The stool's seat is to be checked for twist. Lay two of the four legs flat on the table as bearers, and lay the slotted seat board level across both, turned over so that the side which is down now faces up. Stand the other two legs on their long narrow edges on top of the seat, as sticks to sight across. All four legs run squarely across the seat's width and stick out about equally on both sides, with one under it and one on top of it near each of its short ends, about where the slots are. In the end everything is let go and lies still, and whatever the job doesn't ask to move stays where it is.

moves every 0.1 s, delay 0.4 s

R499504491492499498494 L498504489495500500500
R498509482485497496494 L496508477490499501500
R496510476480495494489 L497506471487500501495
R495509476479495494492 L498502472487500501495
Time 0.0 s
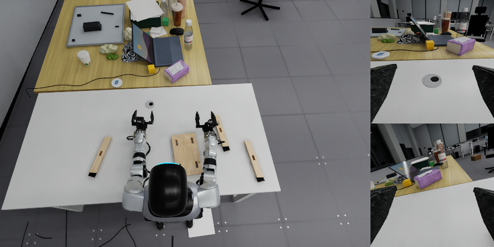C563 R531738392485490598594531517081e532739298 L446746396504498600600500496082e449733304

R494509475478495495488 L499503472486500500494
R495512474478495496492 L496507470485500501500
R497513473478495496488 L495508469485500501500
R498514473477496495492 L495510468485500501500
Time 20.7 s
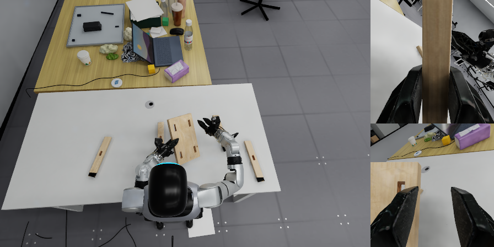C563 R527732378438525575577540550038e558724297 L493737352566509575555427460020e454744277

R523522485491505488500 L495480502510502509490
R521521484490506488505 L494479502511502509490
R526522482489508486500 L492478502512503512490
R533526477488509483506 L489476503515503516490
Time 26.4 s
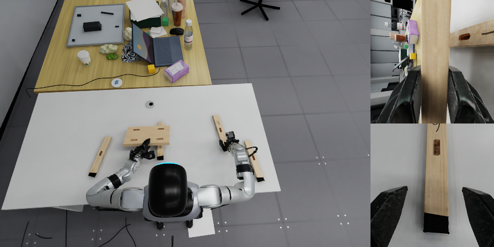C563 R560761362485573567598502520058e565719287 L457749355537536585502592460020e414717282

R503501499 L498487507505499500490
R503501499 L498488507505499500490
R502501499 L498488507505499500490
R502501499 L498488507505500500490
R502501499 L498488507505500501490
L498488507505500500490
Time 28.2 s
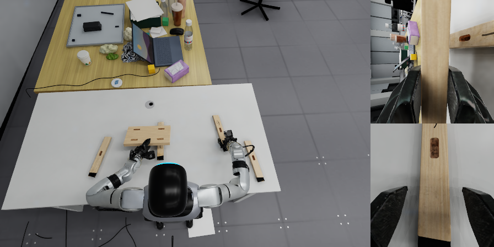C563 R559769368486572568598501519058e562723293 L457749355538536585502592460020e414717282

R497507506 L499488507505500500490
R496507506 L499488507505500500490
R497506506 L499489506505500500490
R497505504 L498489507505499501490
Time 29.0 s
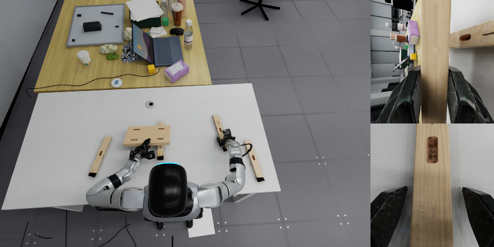C563 R559773371486573567598501519058e558724297 L457749355538536585502592460020e414717282

R496501501499499500467 L500488506505501500490
R496501501500498500467 L499489506505500500490
R496501500500498500467 L497489507505499501490
R497501500 L497489507505499501490
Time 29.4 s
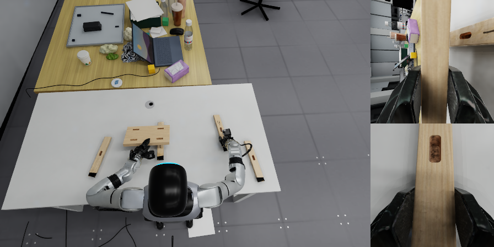C563 R559773371486573567598501519035e558724298 L457749355537536586502592460020e414717282

R496501501 L498489507505499501490
R497501500 L498489507505500500490
R497501500 L498489507505500500490
R497501500 L499488506505500500490
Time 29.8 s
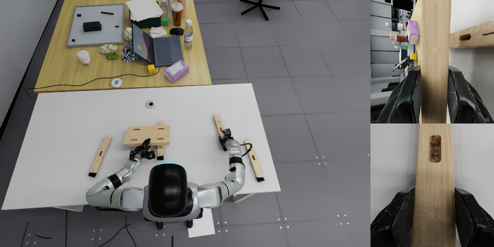C563 R559773371486573567598501519035e558724298 L457749355537536586502592460020e414717282

R497501500 L497488507505499501490
R497501500 L497488507505499501490
R497501500 L498488507505500500490
R497501500 L498489507505500500490
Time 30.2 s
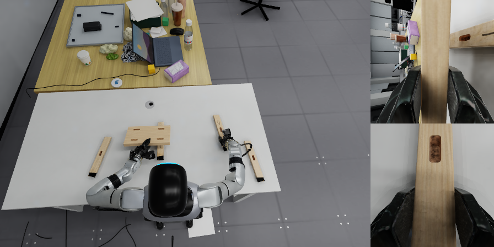C563 R559773371486573567598501519035e558724298 L457749355538536585502592460020e414717282

R497501500 L498489507505500500490
R498501500 L497489507505499501490
L498488507505499501490
L498488507505499500490
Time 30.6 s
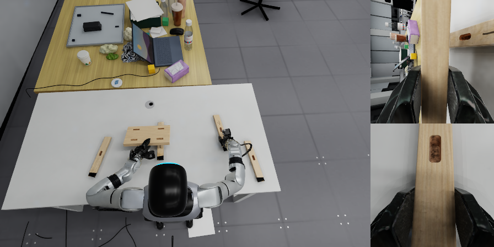C563 R559773371486573567598501520035e558724298 L457749355538536585502592460020e414717282

L499488507505500500490
L499488507505500500490
L499488507505500500490
L498489507505499500490
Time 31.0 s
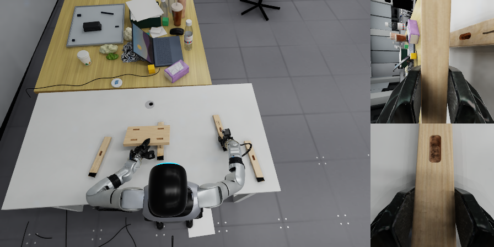C563 R558773371486572567598501520035e558724298 L457749355537536586502592460020e414717282

L498489507505499500490
L498489507505499501490
L498489507505499501490
L498488507505500500490
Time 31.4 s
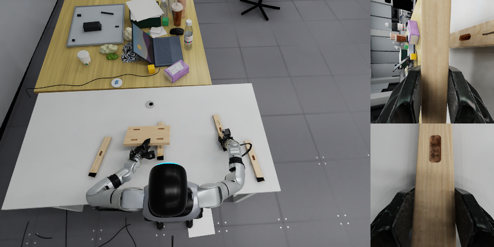C563 R558773372486572567598501520035e558724298 L457749355537536585502592460020e414717282

L500488506505500500490
L500488506505500500490
L498488507505499500490
L499489506505500500490
L499489506505500500490
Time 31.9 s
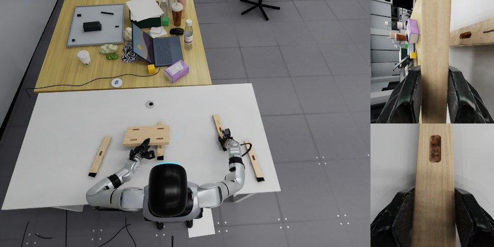C563 R558773372486573567598501520035e558724298 L457749355537536585502592460020e414717282

R498485500 L499488507505500500490
R496470500 L499489507505500500490
R496469500 L499489507505500500490
R484476500502502501490 L498489507505500501490
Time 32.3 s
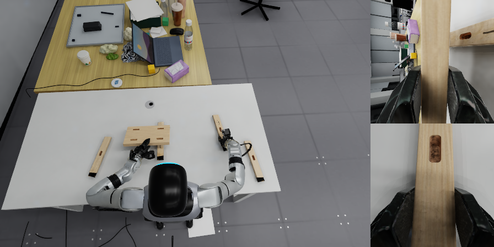C563 R558773371486573567598500521035e559723298 L457749355537536586502592460020e414717282

R472484497502504501490 L498488507505499500490
R466485496502504501490 L498488507505499500490
R463487496503503501490 L498488507505499500490
R464490496502504500490 L499488507505500500490
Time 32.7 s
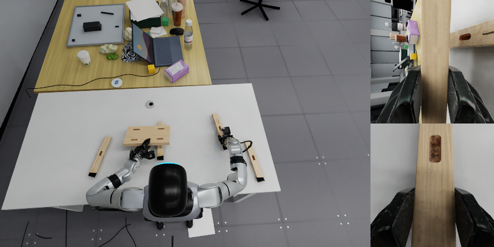C563 R556767371486574566598500520035e560723297 L457749355537536585502592460020e414717282

R461494495502504501490 L499488506505500500490
R462493495502504500490 L499490506505500500490
R463494494502504500490 L499491505504500501490
R463494494502504499490 L499492505504500501490
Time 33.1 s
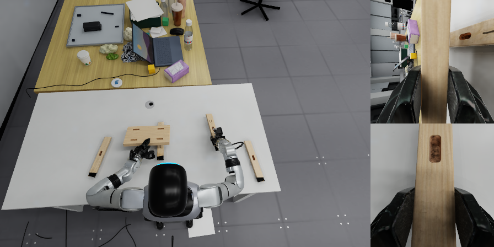C563 R540765367488574566599501516035e555728295 L457748355537536586502592461020e414717282

R464495494502504499490 L499492505504500501490
R462496493502504500490 L499492505504500501490
R462497493502504500490 L499492505503500501490
R460499493501503500490 L499492505503500500490
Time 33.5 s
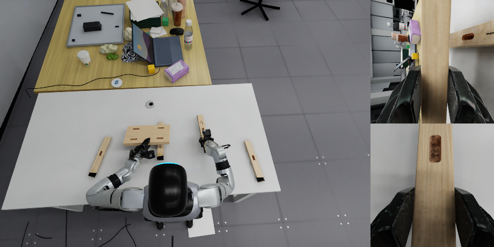C563 R526764365491574567599501512035e546735296 L457748355537535586502592462020e414717282

R459501492501502500490 L499492504503500500490
R465501494501503499490 L499492504504500500490
R475512496502503499490 L499492504504500500490
R484525497 L498493504503500500490
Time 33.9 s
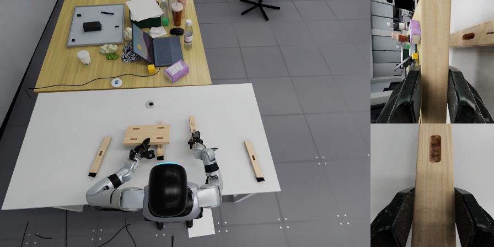C563 R512764362494573568600501508035e535739295 L457748356537535586502592462020e414717282

R492525499 L498493504
R494518501 L498494504503499501490
R496508501 L497494505503499501490
R496503500 L497494504503499501490
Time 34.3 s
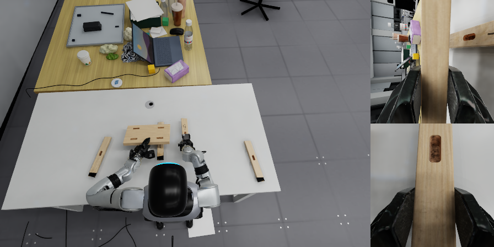C563 R505770360497573568600499505035e529741294 L457747356538534586502593462020e414717282

R496499499 L500494504
R497499499 L499494504
R497499499501499501520 L499494504
R497499499501499501520 L499494504
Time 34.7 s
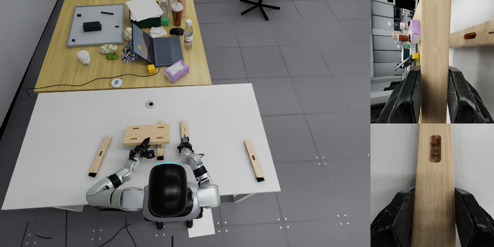C563 R504773360497573569600499505035e530741292 L457747356537534586502593462020e414717282

R496499499500499501516 L499494504
R496499499 L499493504503500501490
R497499499 L499494504
R497498500 L499493504503500501490
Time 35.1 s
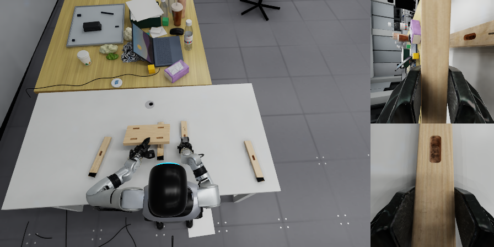C563 R505773360497573569600499505052e530741292 L457747356537534586502593462020e414717282

R497498499 L499493504503500501490
R501486492 L499493504503500501490
R505474485 L499493504503500500490
R507464480 L499493504503500500490
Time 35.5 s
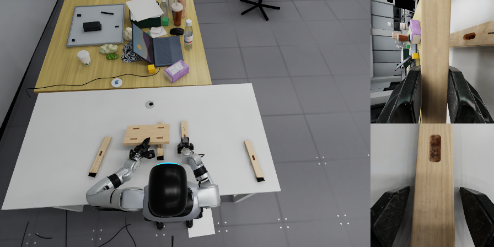C563 R505773360497573568600499505053e530742292 L457748356537535586502592462020e414717282

R505473484 L499493504503500500490
R512482484500498501500 L510495504503500501490
R523490481 L520497504503499501490
R528490478499498500500 L529499502503500501490
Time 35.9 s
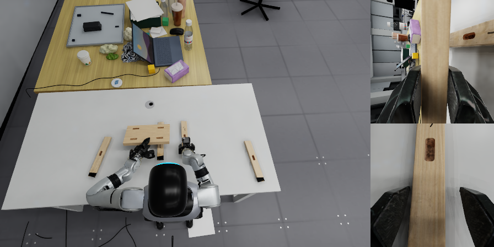C563 R508766356498573568600498504053e531742290 L457748356537535586502592462020e415718282

R519491485 L520500500
R519493486500497501500 L518501501502499502490
R526496483499498501500e533493485 L522501501
R532496480498498500500e543488480 L529502501
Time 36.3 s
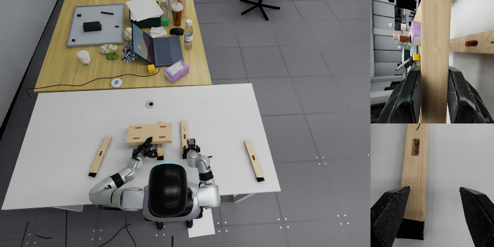C563 R516762351499574567600498505053e533742287 L463748357537533587503593463020e417721284

R519496486499498502500 L521500501
R516496486499498504505 L519501501502499502490
R524497484499498503505 L522502501502499502490
R533496481499498501500e535476471 L529502501
